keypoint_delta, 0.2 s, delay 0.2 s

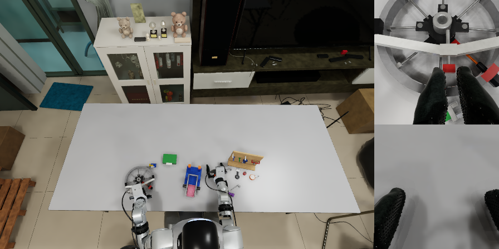R 173 1148 359, -16 30 94, 99 5 16, 78. L -259 1119 206, -21 71 67, 96 1 29, 12. Camera 1169, 0 87 49, 100 0 0

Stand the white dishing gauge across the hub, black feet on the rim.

R500500500 L487459505471496497493487509
